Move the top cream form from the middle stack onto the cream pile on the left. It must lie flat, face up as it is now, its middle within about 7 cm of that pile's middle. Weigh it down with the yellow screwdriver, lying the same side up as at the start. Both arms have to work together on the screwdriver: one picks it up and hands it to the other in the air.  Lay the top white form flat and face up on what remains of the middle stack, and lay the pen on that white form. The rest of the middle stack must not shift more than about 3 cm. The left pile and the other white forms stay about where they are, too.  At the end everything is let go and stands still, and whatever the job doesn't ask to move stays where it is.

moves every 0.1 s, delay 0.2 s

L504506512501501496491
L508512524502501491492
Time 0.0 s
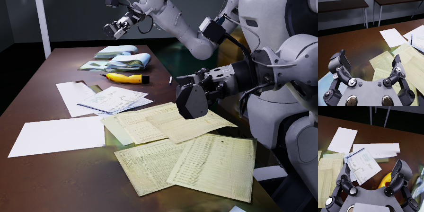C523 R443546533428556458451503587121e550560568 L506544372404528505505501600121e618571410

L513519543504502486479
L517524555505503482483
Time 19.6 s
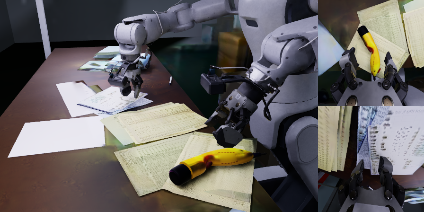C523 R471602501500600499412501547042e522528560 L532575390441580489483501599079e629498353

R502505500501500499460e498495498 L495491497
R501501500501500500472e498494500 L498498500
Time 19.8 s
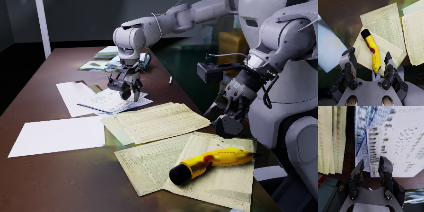C523 R470604501501600499412501547028e522528559 L531571389442581490484501599079e630497353

R498499501501500501491 L499498500
R499500500500499500493 L499498500
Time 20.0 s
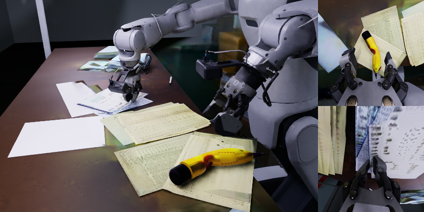C523 R471605501502600500412501548008e522527559 L531571389442581490484501599079e630496353

R500500500500499500493 L498498500
R500500499500500500493 L499498500
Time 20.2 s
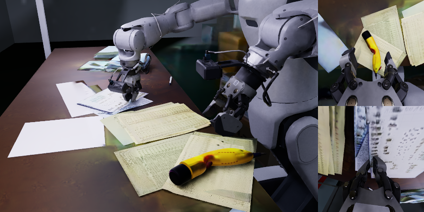C523 R470604501501600500412501547008e522527559 L531571389442581490484501599079e630496353

hold
hold
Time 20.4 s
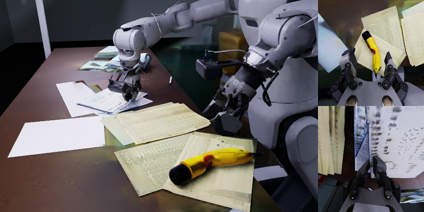C523 R470604501501600500412501547008e522527558 L531570389442581489483501599079e630496353

hold
hold
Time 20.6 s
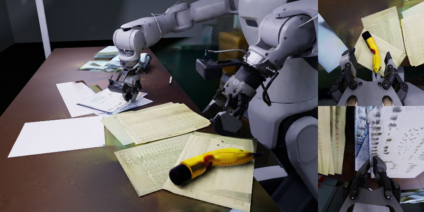C523 R470604501501600500412501547008e522527558 L531570389442581489483501599079e630496353

R502489497500502500493
R505478494
R506462488499504501493
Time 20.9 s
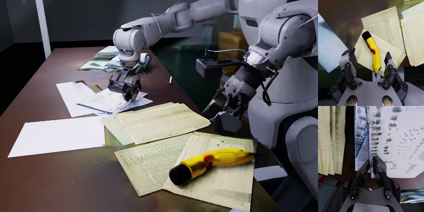C523 R471604501502600501413501548008e521526559 L531570389442581489483501599079e630496353

R507452485499506501493e493471502
R512453476499506501493e491466497
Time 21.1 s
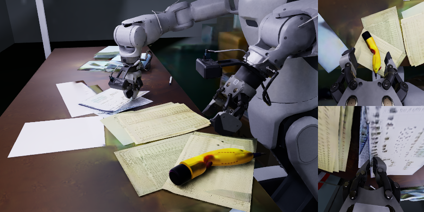C523 R473597499502600501414501551008e521523559 L531570389442581489483501599079e630496353

R515458473501507502493
R524473462501507501493
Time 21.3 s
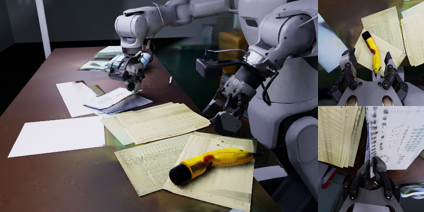C523 R476587495502600499417502556008e519518558 L531570389442581489483501599079e630496353

R528485455500507501493
R531495452500506500493
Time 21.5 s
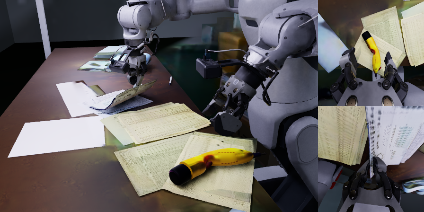C523 R480581488501600499422501562008e518514555 L531570389442581489483501599079e630496353

R532498451500506500493e495489466
R533500450500506500493e496488463
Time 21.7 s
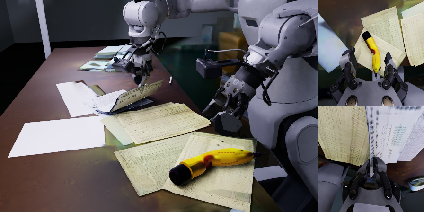C523 R487580478501600499425501567008e517512550 L531570389442581489483501599079e630496353

R531499452501506501493
R531501452501507501493
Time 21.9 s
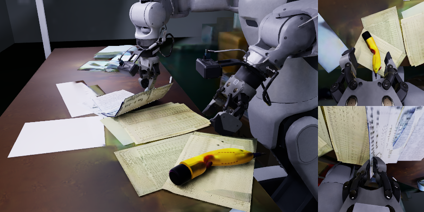C523 R494580468502600499429502571008e516510543 L531570389442581489483501599079e630496353

R532502452500507500493
R529511459500505500493
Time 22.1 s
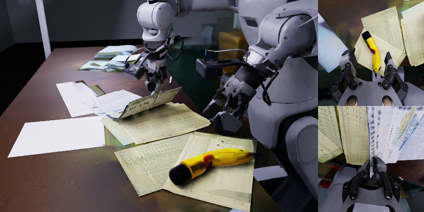C523 R500580459501600500434500575008e516510534 L531570389442581489483501599079e630496353

R524518465499503500493e506501468
R518525476e506502475
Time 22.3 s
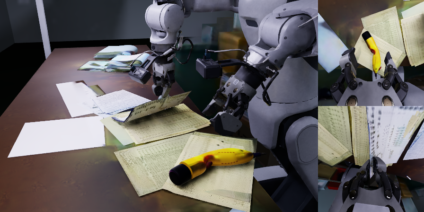C523 R506581450500600500438501578008e518511527 L531570389442581489483501599079e630496353

R510527485501501501493
R508528489
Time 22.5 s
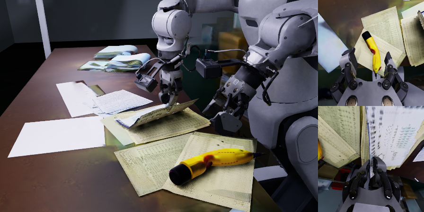C523 R510586445501600498439502579008e519512522 L531570389442581489483501599079e630496353

R509529491
R508528493
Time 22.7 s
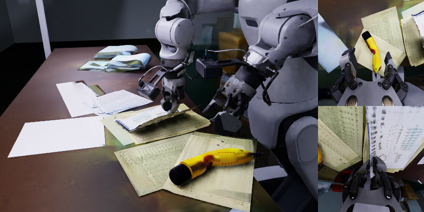C523 R512592442500600499440501580008e520514519 L531570389442581489483501599079e630496353

R507526493e506509488
R505515496501499499525e503502492
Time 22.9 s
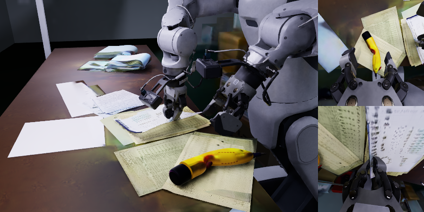C523 R513597441500600499440501580008e521517517 L531570389442581489483501599079e630496353

R501504500501499500525
R499500500500500500518
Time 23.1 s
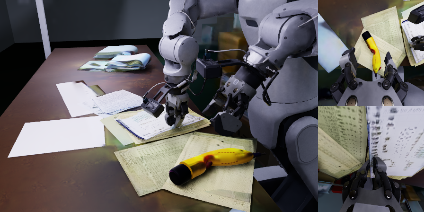C523 R514601440501600500439501579012e522518515 L531570389442581489483501599079e630496353

hold
hold
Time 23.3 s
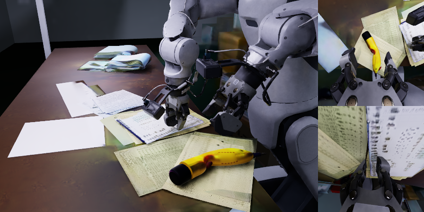C523 R514601440501600500439501579030e522518515 L531570389442581489483501599079e630496353

hold
hold
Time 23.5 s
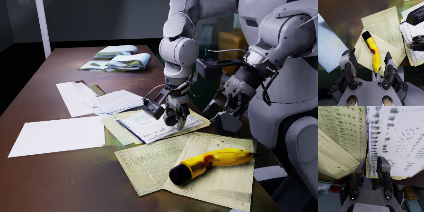C523 R514601440501600500439501579030e522518515 L531570389442581489483501599079e630496353

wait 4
R500488503
R500475507
R499461518499499501500
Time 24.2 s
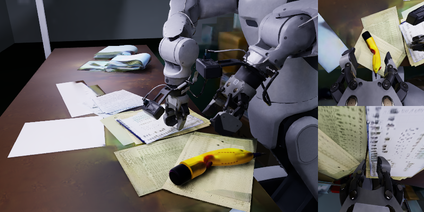C523 R514600441502600500439501579030e522517516 L531570389442581489483501599079e630496353

R498455529498498502500
R497467547497495503500
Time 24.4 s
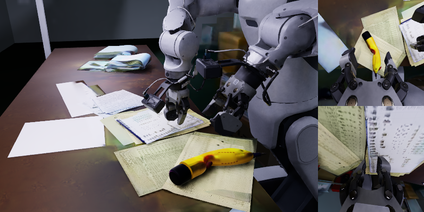C523 R515592443501600500439501579030e520513520 L531570389442581489483501599079e630496353

R497482560496493503500e492478570
R498494568495492503500e500484578
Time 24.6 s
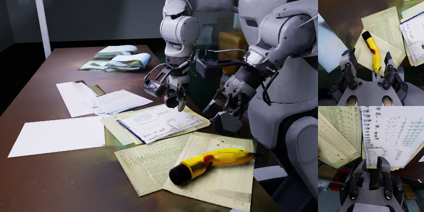C523 R514585452499600497436502576030e517508530 L531570389442581489483501599079e630496353

R498498571495492504500
R499500572496493504500
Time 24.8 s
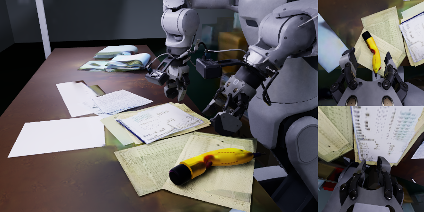C523 R514583465498600493430504572030e516505545 L531570389442581489483501599079e630496353

R499499571496493503500
R500499570496493503500
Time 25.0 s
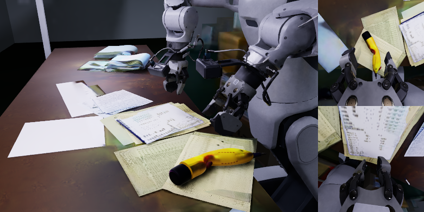C523 R513583479495599489426504567030e519504561 L531570389442581489483501599079e630496353

R500499570495494503500
R501499569495494503505e560509571
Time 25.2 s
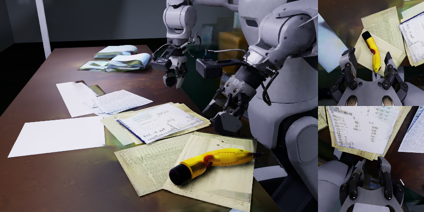C523 R513583493494599486421504561030e526503577 L531570389442581489483501599079e630496353

R500499570495494503505e570513563
R502500570495495503500
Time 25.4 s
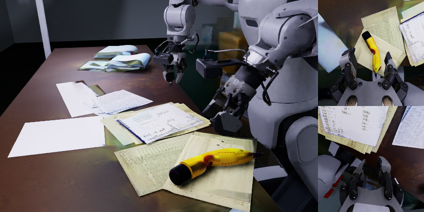C523 R512583506492598482417504555032e537504591 L531570389442581489483501599079e630496353

R501501570495496503500
R501500569495495503500
